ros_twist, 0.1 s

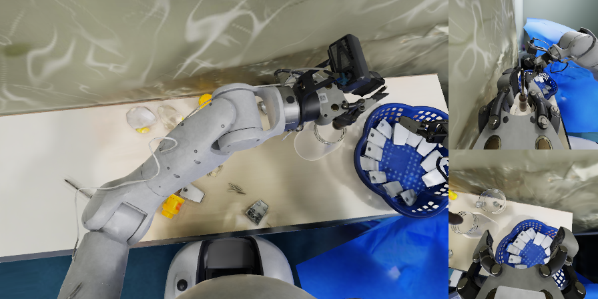R 444 -425 229, 79 21 -58, 27 -96 1, 121. L 426 -240 368, 17 -99 1, -99 -17 0, 7. Camera 233 27 797, 22 -1 -97, -2 -100 0

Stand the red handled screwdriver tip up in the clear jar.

right_twist: {linear: {x: 0.000, y: 0.000, z: 0.000}, angular: {x: 0.00, y: 0.00, z: 0.00}}
right_gripper: {position: 0.121}
left_twist: {linear: {x: 0.002, y: -0.002, z: -0.077}, angular: {x: -0.08, y: -0.07, z: -0.01}}
left_gripper: {position: 0.000}
